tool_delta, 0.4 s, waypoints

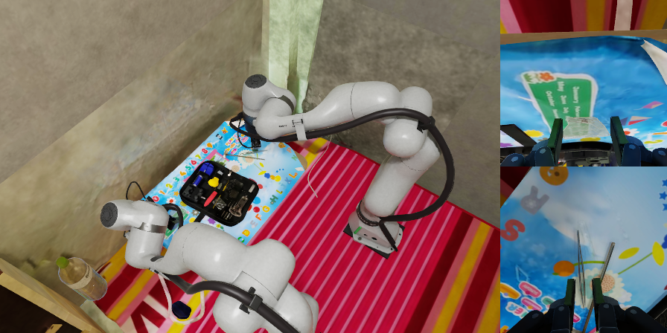R 13 1180 873, -1 100 -1, 13 -1 -99, 22. L -288 1217 588, 30 87 40, -80 0 60, 53. Camera 1231, 0 84 55, 100 0 0

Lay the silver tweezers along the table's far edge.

R500500500500500500501 L483480410500494500499
